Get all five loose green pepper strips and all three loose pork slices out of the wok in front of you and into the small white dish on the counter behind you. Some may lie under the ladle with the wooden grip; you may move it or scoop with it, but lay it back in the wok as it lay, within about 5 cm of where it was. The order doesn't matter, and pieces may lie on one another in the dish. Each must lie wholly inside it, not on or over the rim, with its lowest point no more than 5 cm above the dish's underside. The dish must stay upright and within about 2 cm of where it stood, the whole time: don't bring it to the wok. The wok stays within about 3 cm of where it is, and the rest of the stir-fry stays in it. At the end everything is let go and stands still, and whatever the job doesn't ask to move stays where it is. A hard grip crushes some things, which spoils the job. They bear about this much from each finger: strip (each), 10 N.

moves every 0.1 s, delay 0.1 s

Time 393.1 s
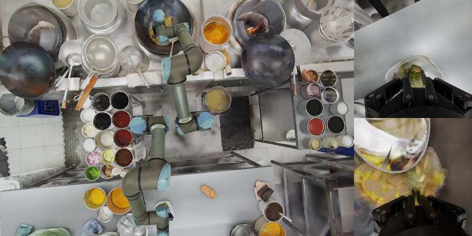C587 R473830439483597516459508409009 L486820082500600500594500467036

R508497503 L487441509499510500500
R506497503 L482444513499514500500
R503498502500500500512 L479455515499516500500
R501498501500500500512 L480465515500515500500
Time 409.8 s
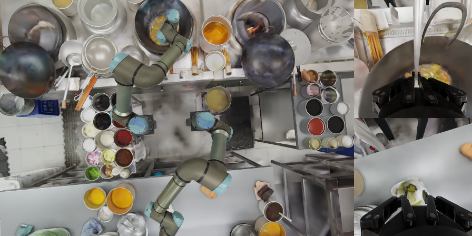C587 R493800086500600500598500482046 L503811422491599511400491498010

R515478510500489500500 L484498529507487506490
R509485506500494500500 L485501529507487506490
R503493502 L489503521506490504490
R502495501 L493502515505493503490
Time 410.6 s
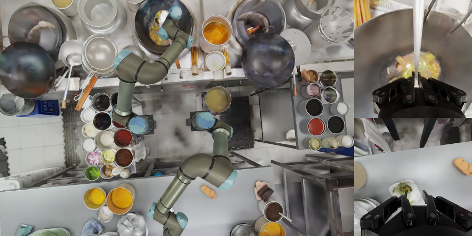C587 R497795089500600501600500492046 L497812433480596519404484479010

R500497500
hold
hold
hold
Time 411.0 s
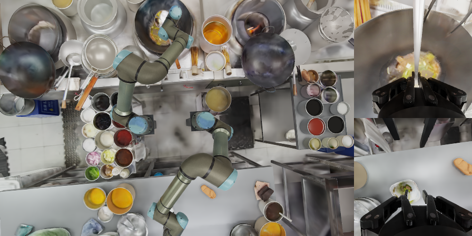C587 R497794089500600500600500492046 L497812433480596519404484479010

hold
L500502500
L500505500
L500513500
L499521499
L499524499
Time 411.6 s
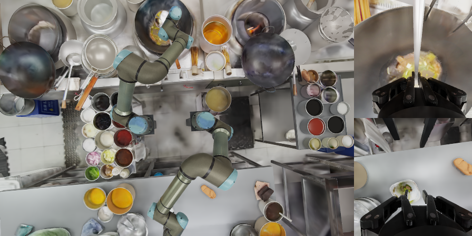C587 R497794089500600500600500492046 L497814434480596519404484479010

L499524499
L500518499
L500514499
L500507499500501500526
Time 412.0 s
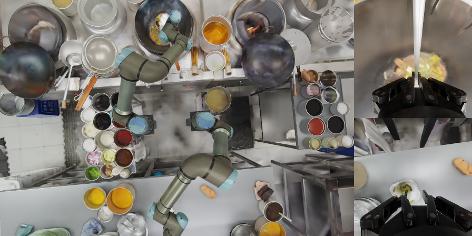C587 R497794089500600500600500492046 L497821434480596519404484479010

L499505499500501500526
L499502499500500500526
L499501499500500500516
hold
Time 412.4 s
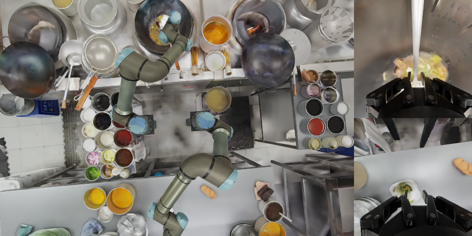C587 R497794089500600500600500492046 L497823434481596519403485479036

hold
L501497499
L501493498
L503480498501500499500
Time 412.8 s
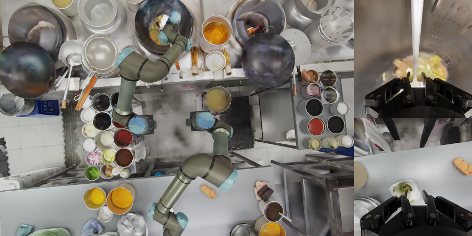C587 R497794089500600500600500492046 L496822433480596519403484479036

L505469497
L505456498504499498500
L504450500507499497500
L501445504510499495500
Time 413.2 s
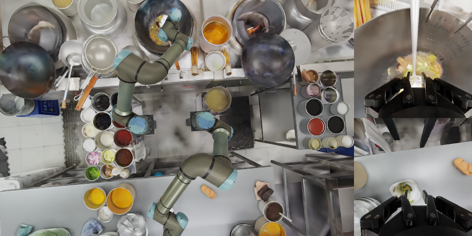C587 R497794089500600500600500492046 L498808433483596523403488478036

L499446506511499495500
L497452507511499495500
L495459507510498496500
L496473506507499497500
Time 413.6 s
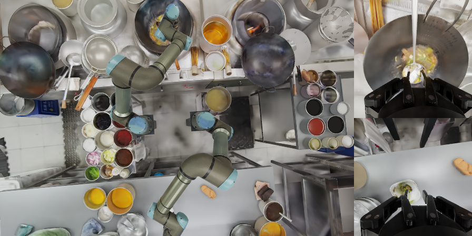C587 R497794089500600500600500492046 L497791435488593536403497476036

L497483504505499498500
L499493502
L499497500
hold
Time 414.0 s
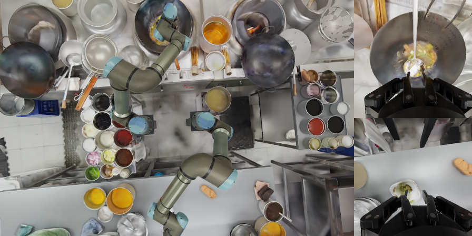C587 R497794089500600500600500492046 L497787436490591539403500475036

hold
hold
hold
hold
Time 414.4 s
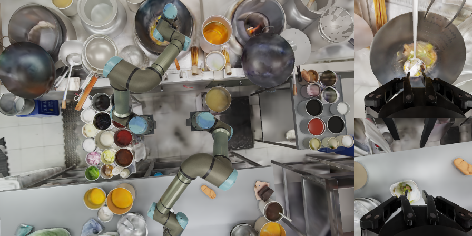C587 R497794089500600500600500492046 L496787436490591540403500475036

hold
hold
hold
hold
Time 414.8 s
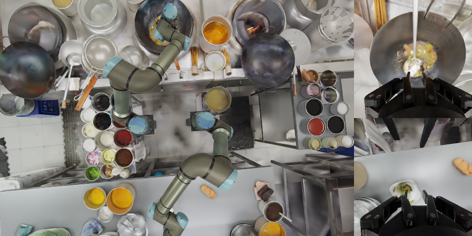C587 R497794089500600500600500492046 L496786436490591540403500475036

hold
hold
hold
hold
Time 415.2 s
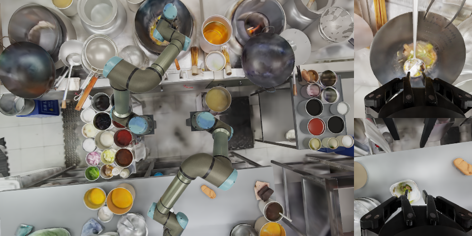C587 R497794089500600500600500492046 L496786436490591540403500475036

done
